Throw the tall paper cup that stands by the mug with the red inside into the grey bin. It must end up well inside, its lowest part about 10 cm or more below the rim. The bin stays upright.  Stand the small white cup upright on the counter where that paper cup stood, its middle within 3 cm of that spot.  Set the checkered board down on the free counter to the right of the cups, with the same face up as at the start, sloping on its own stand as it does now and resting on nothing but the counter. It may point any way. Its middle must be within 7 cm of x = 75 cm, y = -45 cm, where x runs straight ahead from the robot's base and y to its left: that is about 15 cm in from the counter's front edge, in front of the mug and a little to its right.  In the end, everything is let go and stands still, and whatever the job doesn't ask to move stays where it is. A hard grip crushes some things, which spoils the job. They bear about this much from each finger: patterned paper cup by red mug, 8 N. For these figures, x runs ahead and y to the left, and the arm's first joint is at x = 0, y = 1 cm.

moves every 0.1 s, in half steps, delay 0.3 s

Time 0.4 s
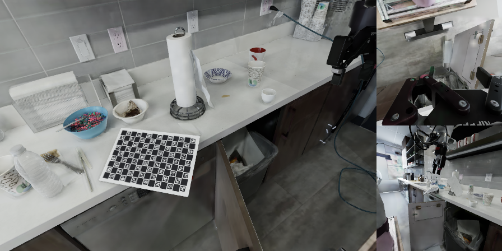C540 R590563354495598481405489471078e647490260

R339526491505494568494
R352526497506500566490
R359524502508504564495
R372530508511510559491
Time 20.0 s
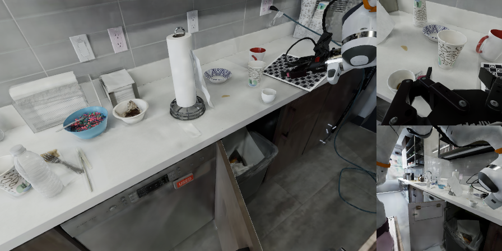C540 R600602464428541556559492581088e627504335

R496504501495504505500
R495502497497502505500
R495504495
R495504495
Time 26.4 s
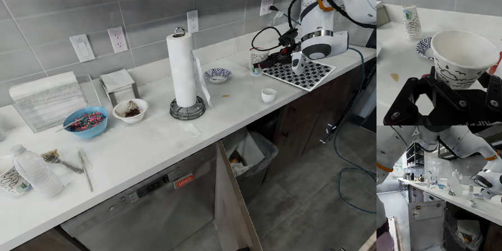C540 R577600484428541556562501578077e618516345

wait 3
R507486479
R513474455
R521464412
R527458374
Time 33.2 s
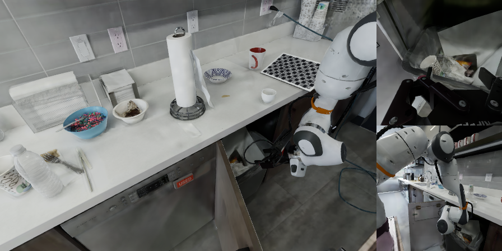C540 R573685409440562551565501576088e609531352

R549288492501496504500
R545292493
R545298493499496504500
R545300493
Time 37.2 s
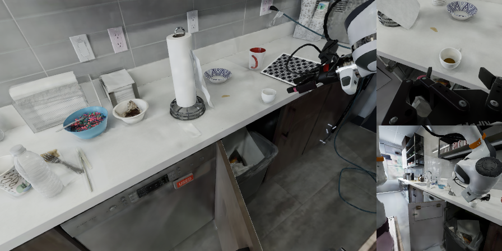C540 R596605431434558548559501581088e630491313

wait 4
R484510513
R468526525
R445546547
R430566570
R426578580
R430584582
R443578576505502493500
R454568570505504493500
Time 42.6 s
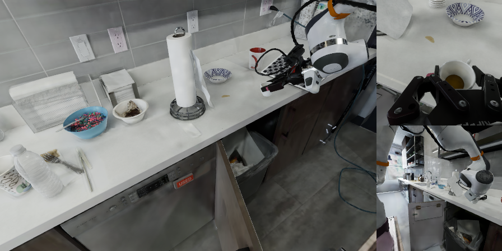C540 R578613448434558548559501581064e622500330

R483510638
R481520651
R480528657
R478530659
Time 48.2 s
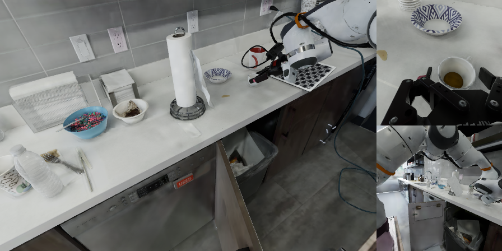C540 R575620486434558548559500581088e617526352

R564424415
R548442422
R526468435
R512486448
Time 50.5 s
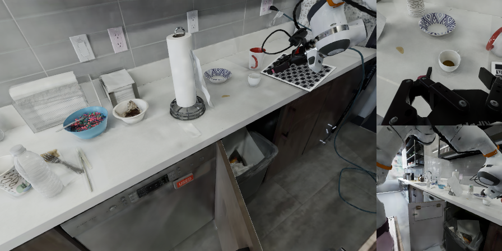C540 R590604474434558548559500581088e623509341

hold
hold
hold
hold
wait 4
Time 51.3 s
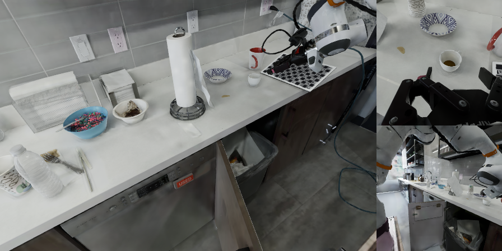C540 R589604473434558547559500581088e623509340

hold
hold
hold
hold
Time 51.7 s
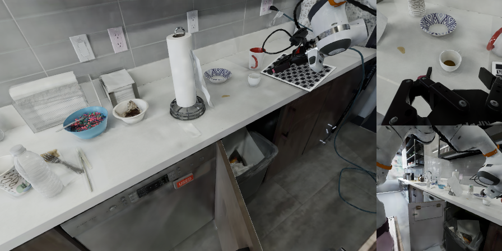C540 R590604473434558547559501581088e624509340

hold
hold
hold
hold
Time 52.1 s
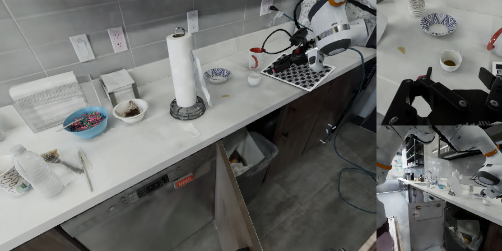C540 R590604473434558547559501581088e624509340

hold
hold
hold
hold
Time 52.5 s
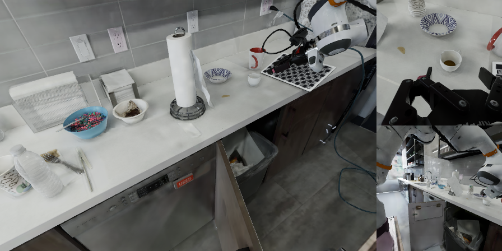C540 R590604473434558547559501581088e624509340

hold
hold
hold
hold
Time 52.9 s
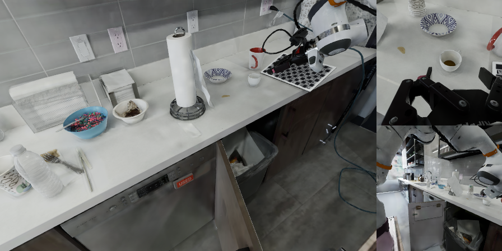C540 R590604473434558547559501581088e624509340

done
